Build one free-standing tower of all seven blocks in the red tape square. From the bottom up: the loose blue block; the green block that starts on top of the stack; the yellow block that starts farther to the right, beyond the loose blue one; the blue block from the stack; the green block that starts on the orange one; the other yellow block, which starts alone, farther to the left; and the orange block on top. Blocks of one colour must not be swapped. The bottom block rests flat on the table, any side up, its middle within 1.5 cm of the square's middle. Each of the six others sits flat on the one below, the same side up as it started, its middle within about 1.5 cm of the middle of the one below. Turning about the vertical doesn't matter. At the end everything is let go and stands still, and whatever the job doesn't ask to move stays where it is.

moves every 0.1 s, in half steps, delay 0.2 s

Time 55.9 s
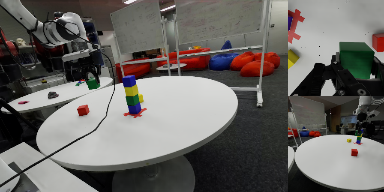C518 R428531439502600500402502519050e384412342

R640418448498550506490
R644428449498538506490
R647438452498528506490
R635466459498516506490
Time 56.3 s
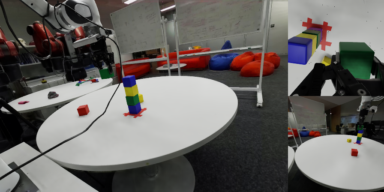C518 R452519431503600500410502544050e387412339

R622492468498506508490
R579524482498500508490
R543544493500496508490
R512542501500496508490
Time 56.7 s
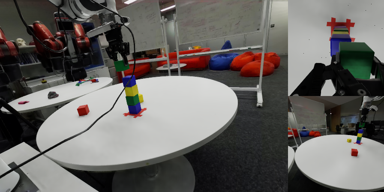C518 R473516424503600500415503552050e391413341

R500530508502494507490
R496512507503496505490
R496498507505496503490
R494492507505496503490
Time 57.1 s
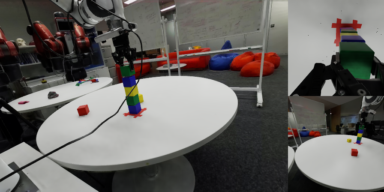C518 R475523424501600497415503552050e395415345

R494490507505496503490
R493490504505496503490
R493492504505496503490
R493492502505496503490
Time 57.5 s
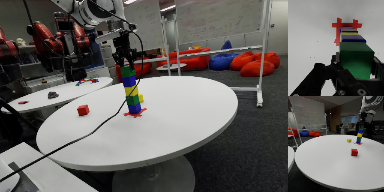C518 R475523424501600498415502552050e395415345

R496494501
R496494499
R497494497
R497496497
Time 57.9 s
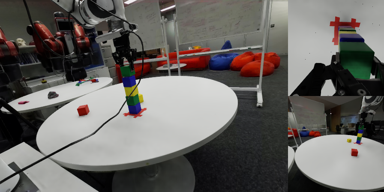C518 R475522425500600500414500550050e395415345

R495498497
R495502497
R495504497
R495504495
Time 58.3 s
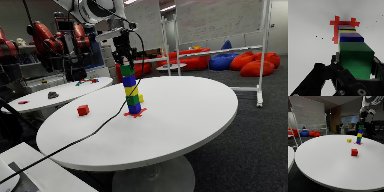C518 R475521425500600500414500550050e395415345

R497502497
hold
hold
hold
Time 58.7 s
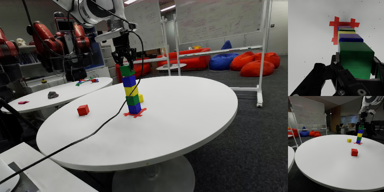C518 R475522425500600500413500550050e395415345

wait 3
R499504498
R497508495
R497510495
R499510498
R500508500
R502504501
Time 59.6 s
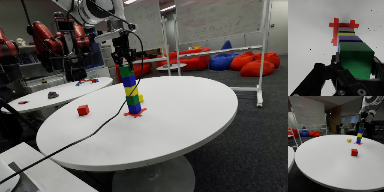C518 R474523424499600500414500550050e395415344

R502502501500500500537
R504502501500500500537
R504502501500500500537
R504502501500500500530
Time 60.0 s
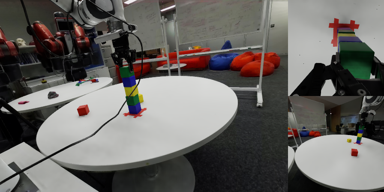C518 R474523424499600500414500550057e395415344

R503482503500500500521
R501464502500500500512
R503430505
R502404509
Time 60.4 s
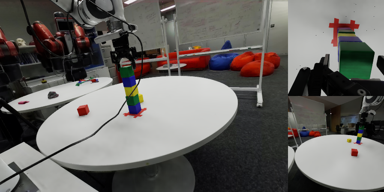C518 R474522424500600500414500550087e394414344

R503398534498514499500
R506404562498530499500
R505438576501552498500
R505470582501568498500
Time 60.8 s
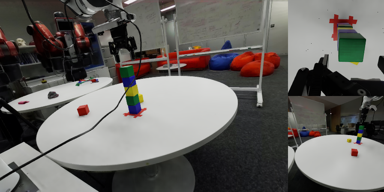C518 R475508427501600503416500554087e393414342

R507500574499578498500
R511516569499584498500
R515524562499586496500
R518524558498586491500
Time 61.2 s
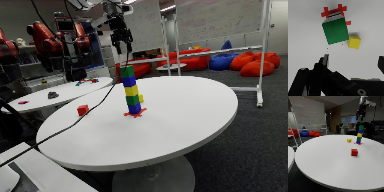C518 R475504437504600505440498580087e393415345

R519526555497586489500
R520526551495586486500
R523530547495586486500
R524532544493586486500
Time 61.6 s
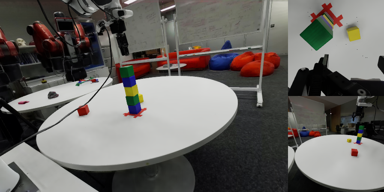C518 R474507444508600504479498598087e395417351

R524536542491586485500
R525538540491586485500
R521542539490586485500
R520544534487586486500
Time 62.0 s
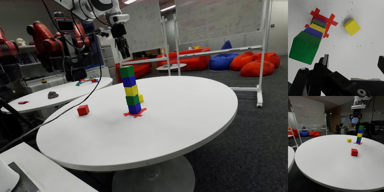C518 R475511450513599500521497598087e396420357

R518550532485586488500
R517556529483588487500
R518582527482580489500
R517608529482574489500
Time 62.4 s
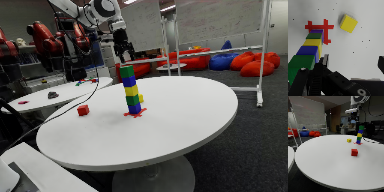C518 R476518454514599492560498580087e398426365

R514642524486550492500
R511668520489530495500
R509664515491514495500
R509652513495508497500
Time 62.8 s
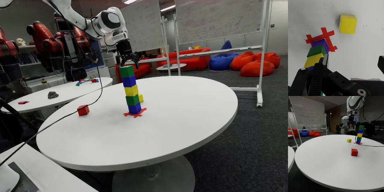C518 R476535456513598483580501560087e401435375

R508616510497506497500
R506584510497504495500
R504546507
R504522507
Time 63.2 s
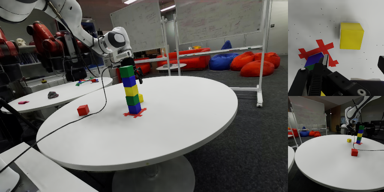C518 R477556456513597481581501558087e403442381

R502508507
R502504507
R502504507
R502504507
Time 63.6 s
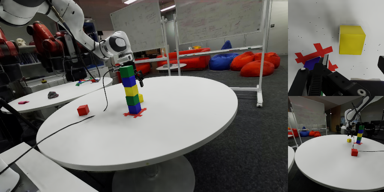C518 R477558457513597481581501558087e404444382

R501504504
R501506504
R499506502
hold
hold
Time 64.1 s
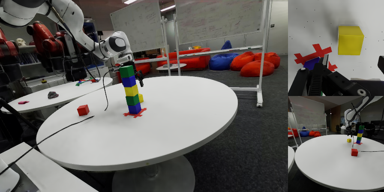C518 R477558457514597480582500558087e403445383

hold
R499496496
R499496498
R497496497
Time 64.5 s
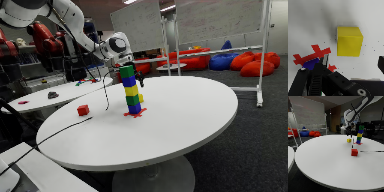C518 R478559458515597480582499558087e403446384

hold
hold
hold
R496516499
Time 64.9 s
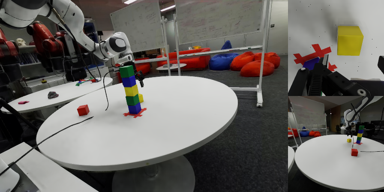C518 R478558457514597479582500557087e403446384

R496532499501498502500
R496560499
R496582499
R499580504
R500572506
R502550509
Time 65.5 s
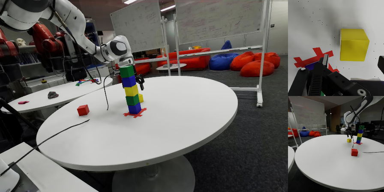C518 R477566456513597478582502557087e404449385

R504532509506496500500
R503516511506498500500
R503508511506498500500
R503506511506498500500
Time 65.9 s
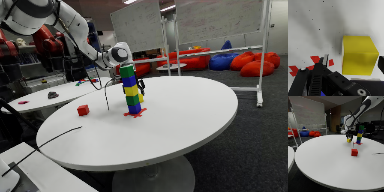C518 R477572456513596477582502557087e404452387

R503506511506498500500
R503506511506498500460
R502508507504498501460
R501508502502498501460
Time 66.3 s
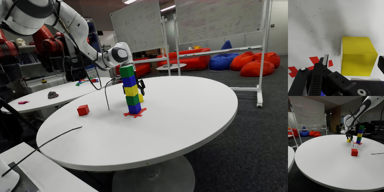C518 R477572457514597479582501558085e405452387

R502506501502498501460
R502504499500498500460
R501500498500498500460
R499484498498498499460
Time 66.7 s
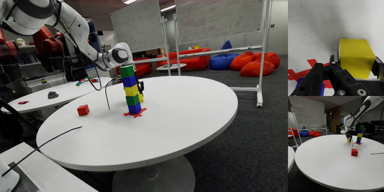C518 R477573457514597480582500558050e405452387

R499470498498498499460
R499434498498498499460
R499400498
R498356493
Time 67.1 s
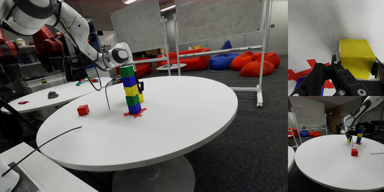C518 R477572458514597481581500558050e405451386

R497326489
R497306481496488501490
R496300476494476498490
R494328469494452498490
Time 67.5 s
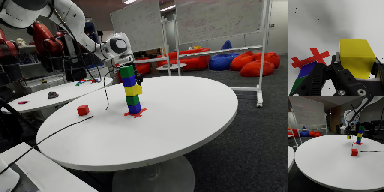C518 R478553460513598483580499559050e403444382

R491360464492434498490
R488394460492422498490
R482418458492416498490
R484430460494412498490
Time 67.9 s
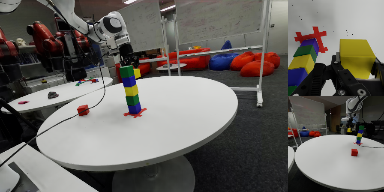C518 R479530459518598487561499580050e400433374

R486434461497412497490
R486434459499412498490
R487434455499410498490
R488436453499410498490
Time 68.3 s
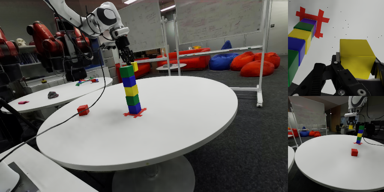C518 R479521457523597496520500598050e398426365

R486438451499410498490
R485440448499412498490
R483442446500412500490
R480444441500412500490
